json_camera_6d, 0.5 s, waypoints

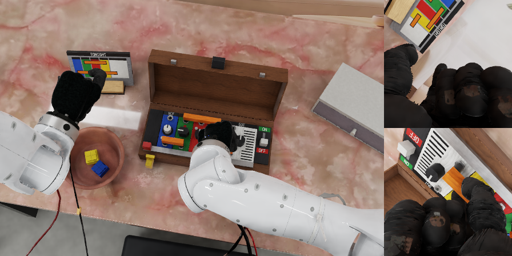R 65 48 927, -1 39 92, -18 91 -38, 9, tips 20 -134 193, 12 -158 192, 8 -122 129, 21 -120 123, 31 -118 111. L -244 -101 874, 11 -18 98, 17 -97 -19, 39, tips -13 117 191, -13 172 194, -1 122 126, 9 123 120, 18 125 101. Camera 957, 0 -38 -93
{"right": {"position": [0.065, 0.048, 0.927], "rotation": [0.983, 0.171, -0.065, -0.183, 0.906, -0.382], "gripper": 0.009, "thumb": [0.020, -0.134, 0.193], "index": [0.012, -0.158, 0.192], "middle": [0.008, -0.122, 0.129], "ring": [0.021, -0.120, 0.123], "little": [0.031, -0.118, 0.111]}, "left": {"position": [-0.244, -0.101, 0.874], "rotation": [-0.979, -0.187, 0.076, 0.170, -0.966, -0.194], "gripper": 0.039, "thumb": [-0.013, 0.117, 0.191], "index": [-0.013, 0.172, 0.194], "middle": [-0.001, 0.122, 0.126], "ring": [0.009, 0.123, 0.120], "little": [0.018, 0.125, 0.101]}}

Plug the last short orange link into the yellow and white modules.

{"right": {"position": [0.065, 0.048, 0.930], "rotation": [0.983, 0.171, -0.064, -0.183, 0.907, -0.379], "gripper": 0.000, "thumb": [0.019, -0.134, 0.193], "index": [0.012, -0.158, 0.193], "middle": [0.008, -0.122, 0.129], "ring": [0.021, -0.120, 0.123], "little": [0.031, -0.118, 0.111]}, "left": {"position": [-0.244, -0.101, 0.874], "rotation": [-0.979, -0.187, 0.076, 0.170, -0.966, -0.193], "gripper": 0.038, "thumb": [-0.014, 0.116, 0.191], "index": [-0.013, 0.173, 0.194], "middle": [-0.001, 0.122, 0.126], "ring": [0.009, 0.123, 0.120], "little": [0.018, 0.125, 0.100]}}
